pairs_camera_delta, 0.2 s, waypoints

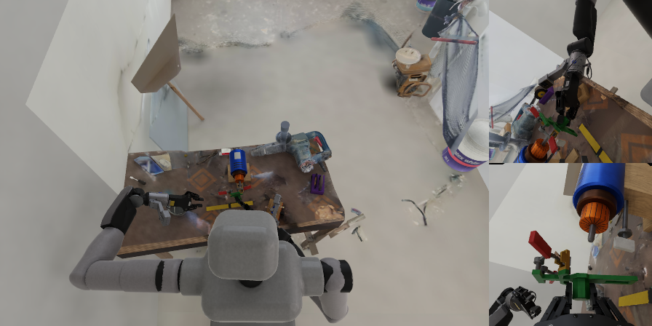R -29 174 1251, -75 -58 33, 15 34 93, 22. L -194 172 1171, 91 13 40, -27 90 34, 21. Camera 1292, -3 -52 -85

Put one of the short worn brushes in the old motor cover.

R: position x=-19 y=+7 z=-10 rotation rx=+14.3 ry=+4.2 rz=-11.2 grip=-22 | L: position x=+0 y=+0 z=+0 rotation rx=-0.1 ry=+0.0 rz=+0.1 grip=+1
